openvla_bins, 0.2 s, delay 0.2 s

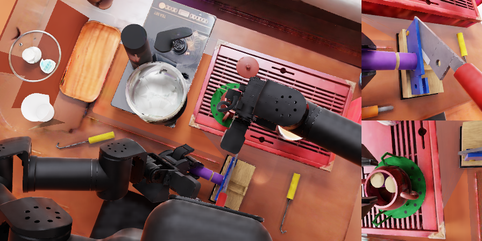R 169 -47 1126, 3 -2 100, -92 -40 1, 42. L 44 141 1186, 64 12 76, -38 91 17, 29. Camera 1252, 0 -16 -99

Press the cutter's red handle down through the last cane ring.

120 150 111 104 85 165 102 128 128 128 128 128 128 0
